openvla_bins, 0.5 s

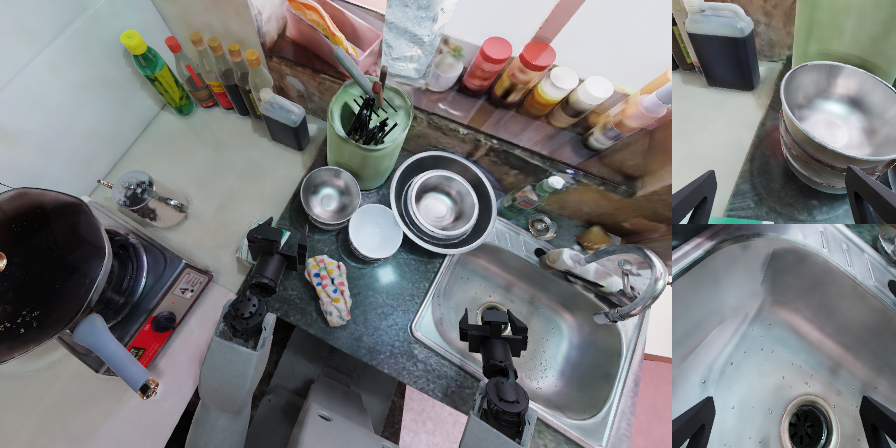R 377 224 663, 29 -52 80, 93 -6 -37, 89. L -109 4 605, 23 -77 60, 97 23 -7, 81. Camera 741, -1 -29 -96

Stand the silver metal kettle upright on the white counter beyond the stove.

129 128 128 128 128 128 252 48 117 141 137 101 45 169
